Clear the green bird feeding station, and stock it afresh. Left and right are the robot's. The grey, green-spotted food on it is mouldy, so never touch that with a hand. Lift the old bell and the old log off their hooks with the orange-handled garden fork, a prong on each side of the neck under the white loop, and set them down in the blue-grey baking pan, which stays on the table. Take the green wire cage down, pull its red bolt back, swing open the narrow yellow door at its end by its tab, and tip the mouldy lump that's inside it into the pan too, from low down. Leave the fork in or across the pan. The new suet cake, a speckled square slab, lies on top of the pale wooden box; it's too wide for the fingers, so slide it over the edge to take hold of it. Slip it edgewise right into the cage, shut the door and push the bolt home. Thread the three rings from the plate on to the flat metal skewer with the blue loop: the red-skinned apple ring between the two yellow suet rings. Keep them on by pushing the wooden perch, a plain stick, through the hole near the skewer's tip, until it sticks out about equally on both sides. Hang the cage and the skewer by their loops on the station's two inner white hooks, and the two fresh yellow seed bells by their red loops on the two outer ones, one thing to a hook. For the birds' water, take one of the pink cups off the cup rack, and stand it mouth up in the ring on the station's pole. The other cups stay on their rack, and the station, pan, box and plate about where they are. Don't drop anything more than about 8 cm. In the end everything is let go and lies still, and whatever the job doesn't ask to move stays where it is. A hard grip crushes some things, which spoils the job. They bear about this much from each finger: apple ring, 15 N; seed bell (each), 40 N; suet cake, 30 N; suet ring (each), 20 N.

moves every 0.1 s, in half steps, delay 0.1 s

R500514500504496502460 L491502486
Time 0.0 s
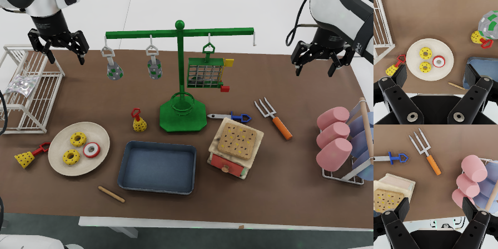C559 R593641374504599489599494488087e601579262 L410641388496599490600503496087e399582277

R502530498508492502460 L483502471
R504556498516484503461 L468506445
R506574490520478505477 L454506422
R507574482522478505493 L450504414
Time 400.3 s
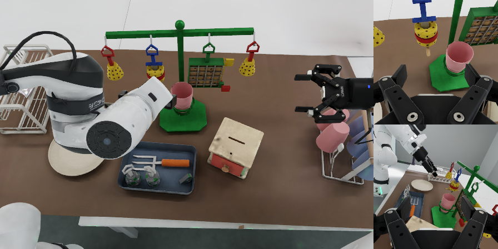C559 R565624346403517517513477596084e643596217 L476647366509562578599501488087e362588268

done
